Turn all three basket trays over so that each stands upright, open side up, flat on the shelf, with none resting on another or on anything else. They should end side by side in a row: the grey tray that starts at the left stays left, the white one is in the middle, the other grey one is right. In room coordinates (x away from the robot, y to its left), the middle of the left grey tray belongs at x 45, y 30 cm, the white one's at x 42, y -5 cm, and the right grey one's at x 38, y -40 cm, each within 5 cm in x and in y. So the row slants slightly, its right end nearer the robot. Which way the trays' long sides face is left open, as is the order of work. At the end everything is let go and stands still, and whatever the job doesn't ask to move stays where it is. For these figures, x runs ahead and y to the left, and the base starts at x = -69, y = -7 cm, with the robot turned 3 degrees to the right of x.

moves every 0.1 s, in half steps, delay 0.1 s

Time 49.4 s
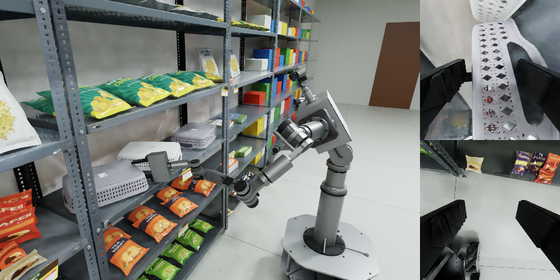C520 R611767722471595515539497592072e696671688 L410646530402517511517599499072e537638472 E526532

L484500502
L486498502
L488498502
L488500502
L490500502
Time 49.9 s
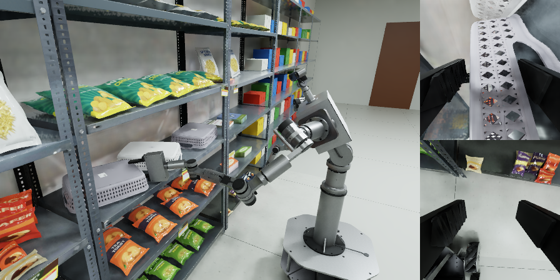C520 R611767722471595515539497592072e696671688 L406646530402517511517599499072e535638475 E526532

L492500500
L492500500
L492500502
L496484502506500516500
L498468500512500530500
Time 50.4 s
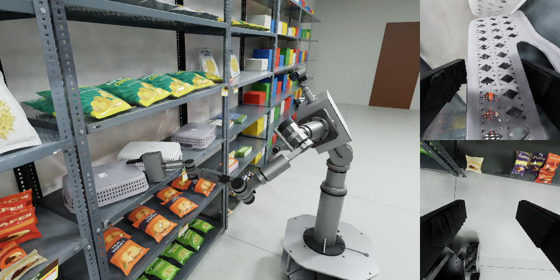C520 R611767722471595515539497592072e696671688 L404644531402514512514599500072e534639477 E526532

L500488498506500518500
hold
hold
hold
hold
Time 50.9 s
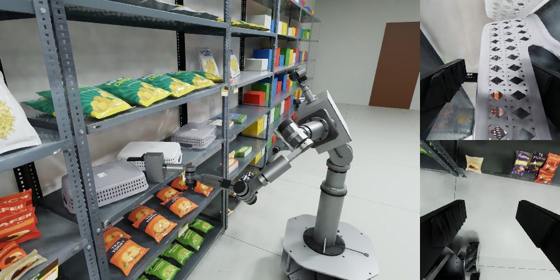C520 R611767722471595515539497592072e696671688 L404642531401503512503600504072e537643480 E526532

L500500500500500500460
L500500500500500500460
L500498500500500500460
L500498500500500500460
L500500500500500500460
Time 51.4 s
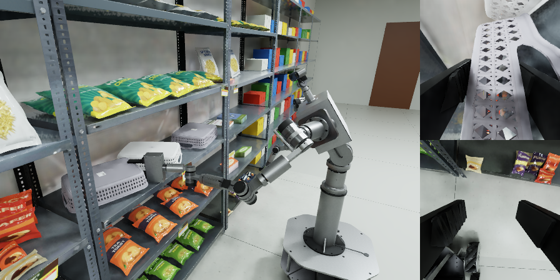C520 R611767722471595515539497592072e696671688 L404642531401503512503600503050e537643479 E526532

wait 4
L500482500
L500466500500498500490
L502464488500506498490
L506466476500514498490
L509464456502518496490
